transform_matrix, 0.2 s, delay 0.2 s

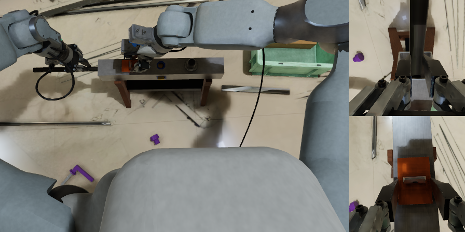R 425 166 303, -1 50 -87, 100 1 -1, 41. L 423 319 279, 0 -26 -97, 100 1 0, 14. Camera 101 26 1196, 16 0 -99, -2 -100 0
right matrix: -0.002 1.000 -0.012 0.425 0.867 0.008 0.499 0.166 0.499 -0.009 -0.867 0.303; gripper: 0.041
left matrix: -0.006 1.000 0.004 0.423 0.966 0.007 -0.257 0.319 -0.257 0.002 -0.966 0.279; gripper: 0.014

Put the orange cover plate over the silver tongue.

right matrix: -0.003 1.000 -0.012 0.425 0.866 0.008 0.500 0.166 0.500 -0.009 -0.866 0.295; gripper: 0.000
left matrix: -0.007 1.000 0.003 0.423 0.966 0.007 -0.257 0.319 -0.257 0.001 -0.967 0.279; gripper: 0.000
